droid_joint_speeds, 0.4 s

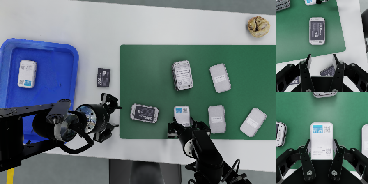R joints -7 1 49 85 -134 37 -43, 216 -133 14, 34 2 -94, 8 -100 0, 59. L joints -66 22 25 -92 -46 23 13, 230 105 91, -5 -36 -93, -99 14 0, 56. Camera 307 31 695, 1 1 -100, 4 -100 -1

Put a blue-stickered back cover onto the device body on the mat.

[-0.14, 0.09, 0.17, 0.27, -0.14, 0.27, -0.03, 0.39, 0.00, 0.00, 0.00, 0.00, 0.00, 0.00, 0.00, 0.36]
